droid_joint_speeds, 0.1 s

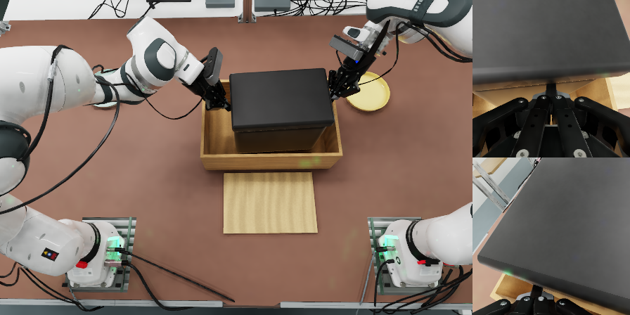R joints 12 17 2 -111 37 93 -106, 423 -258 219, -58 49 -65, 81 38 -43, 0. L joints -23 11 -12 -122 -53 130 92, 407 68 215, -25 -62 -75, -97 11 23, 1. Camera -42 28 1025, 32 2 -95, -1 -100 -2

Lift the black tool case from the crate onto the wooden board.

[-0.01, -0.02, -0.01, 0.00, 0.00, -0.01, 0.00, 1.00, 0.01, 0.00, 0.02, -0.05, 0.02, 0.03, 0.02, 1.00]
